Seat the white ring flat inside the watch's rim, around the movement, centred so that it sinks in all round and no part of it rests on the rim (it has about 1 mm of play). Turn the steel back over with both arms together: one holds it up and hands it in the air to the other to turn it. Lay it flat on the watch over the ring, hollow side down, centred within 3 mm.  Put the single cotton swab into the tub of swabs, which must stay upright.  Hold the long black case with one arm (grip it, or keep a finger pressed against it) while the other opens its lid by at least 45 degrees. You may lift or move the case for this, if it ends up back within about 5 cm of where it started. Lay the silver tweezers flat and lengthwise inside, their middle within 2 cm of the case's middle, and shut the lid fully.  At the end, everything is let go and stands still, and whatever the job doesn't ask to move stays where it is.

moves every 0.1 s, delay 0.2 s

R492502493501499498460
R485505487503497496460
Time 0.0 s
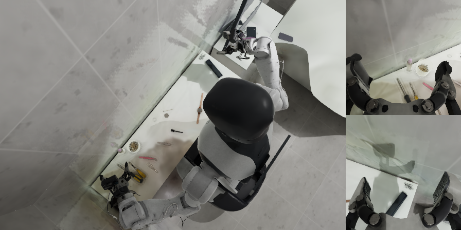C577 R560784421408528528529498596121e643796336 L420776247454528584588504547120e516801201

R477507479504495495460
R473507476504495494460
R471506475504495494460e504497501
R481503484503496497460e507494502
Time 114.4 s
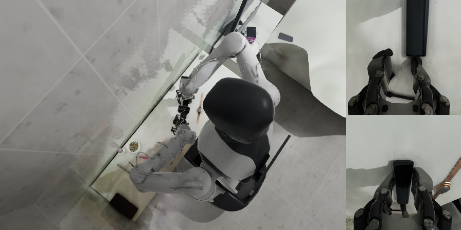C577 R518844353500600501599500489031e571735390 L507844322491582557597521485031e460768233

L500498501
L499498501
L500498501
L500498501
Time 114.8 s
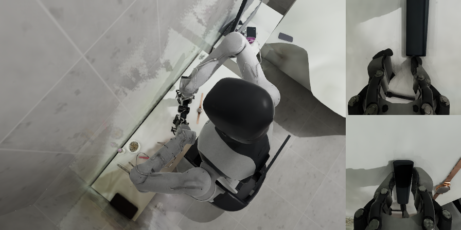C577 R518844353500600501599500489031e572735390 L507844322491582557597521485031e460768233

L500498501
L500498501
L499498501
L499499501
L500499501
L500499502
hold
R500499499500500505490
R500498499501500509490
R502497499501500514490 L500500501
R502496498502500517490
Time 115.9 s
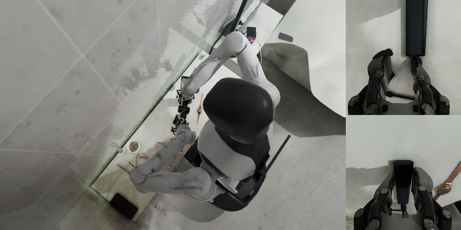C577 R517844353493600502599507489031e575735391 L507844323491581557597521485031e460768232

R504496497502500517490
R504496497502499517490
R506498497501499517490
R507500496501500517490e534517504
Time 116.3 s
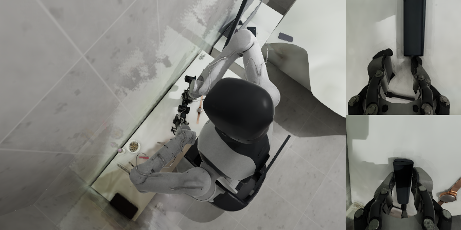C577 R517841353467594506594533491031e586738394 L507844323491581558597521485031e460768232

R507500496501500517490e532519503
R508501496501501516490
R508501496502500516490
R508501496502500516490
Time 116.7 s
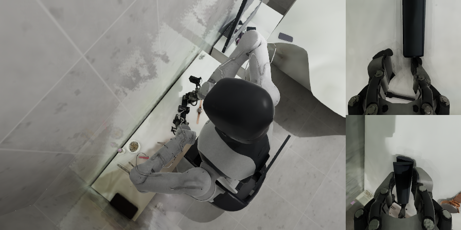C577 R517840353443582509582557492031e598743395 L507844323491581558597521485031e460768233

R508502496501500516490 L500500500
R508502496501500516490
R508503497502500516490
R508504497502500516490e512522495
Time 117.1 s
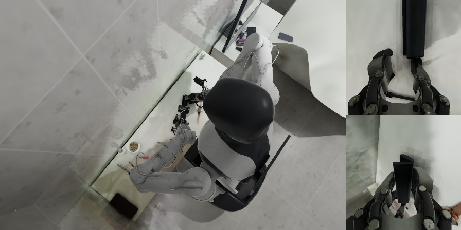C577 R518839353424564511564577495031e605749395 L507844323491581557597521485031e460768233

R508505497502500516490e510524494
R508504498502500517490
R506504498501500514490
R505505498501500510490
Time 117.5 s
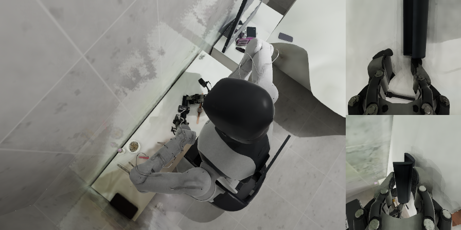C577 R520838352410541513541591498031e608756393 L507844323491581558597521485031e460768233

R502504499501500505490
R502503499
hold
hold
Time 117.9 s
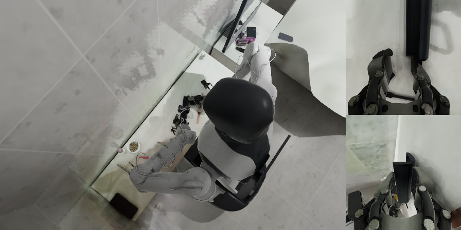C577 R521839352406533513533594499031e607761392 L507844323491581558597521485031e460768233

L500500501
L499493494500499500493
L498486486500499500493
L495484481499506500495
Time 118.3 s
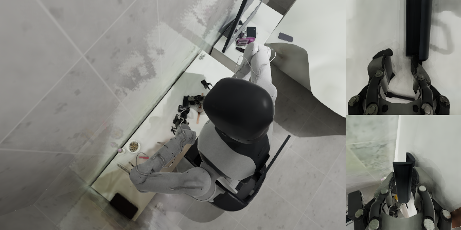C577 R521839352406533513533594499031e607761392 L507843323491581558597521485030e460767232

L492487479497513501500e492480471
L487491481495516502500
L486492484495516502500
L485492486496516502500
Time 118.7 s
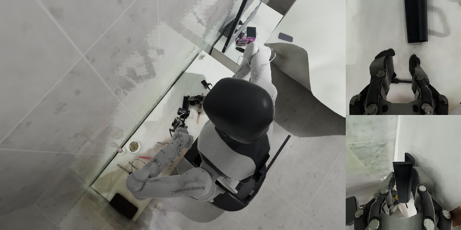C577 R521839352406533513533594499031e607761392 L504838315499583555593521469025e457760223

L486493485496517502500
L486495484495517503500
L485496484495517503500
L485497485495517502500e501488485
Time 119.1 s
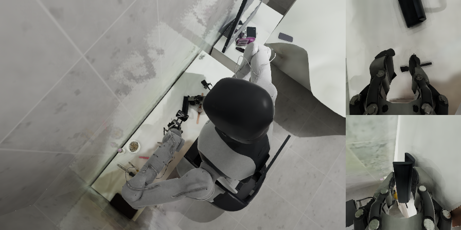C577 R521839352406533513533594499031e607761392 L500835310510587549581522445025e455752216

L484497485495516502500e501490486
L484496487496516502500
L485497486496517502500
L484498485496517503500
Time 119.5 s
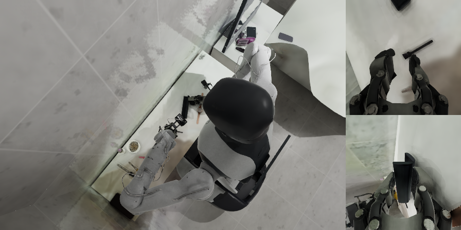C577 R521839352406533513533594499031e607761392 L496834305519590540566519427025e455747212

L485499484495517503500
L486500485495516502500
L486500485495516502500
L486501484495517502500
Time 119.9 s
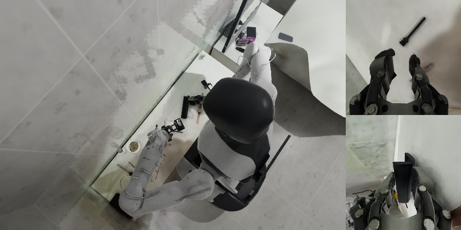C577 R521839352406533513533594499031e607761392 L490832298525593528541516410025e455742210

L486501485495517502500
L486502485495517502500
L487502485495517502500
L488502486495517502500e496475517
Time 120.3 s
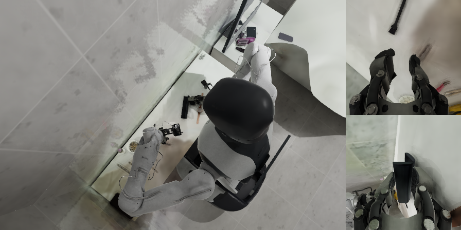C577 R521839352406533513533594499031e607761392 L485833292528595514516510402025e454739212

L487502485495518503500
L485503484495517503500
L487503485495515502500
L492503489496510501500e500480517
